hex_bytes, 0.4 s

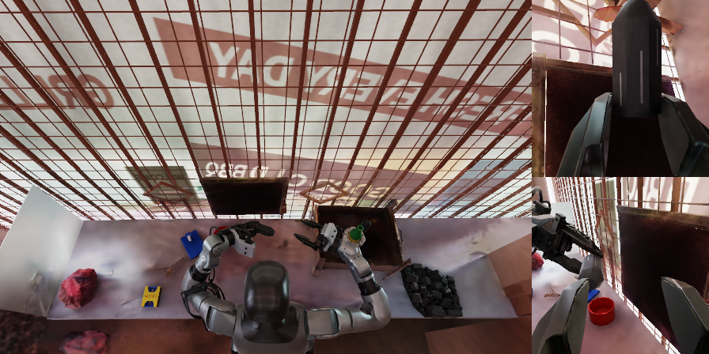R 101 886 363, -89 -8 45, 44 6 89, 49. L -48 928 385, 74 43 51, -18 87 -47, 31. Camera 1191, -1 84 54, 100 2 0

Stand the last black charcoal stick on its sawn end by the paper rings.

8BA63A8568D497E75663A9BA715810955A54530FFF
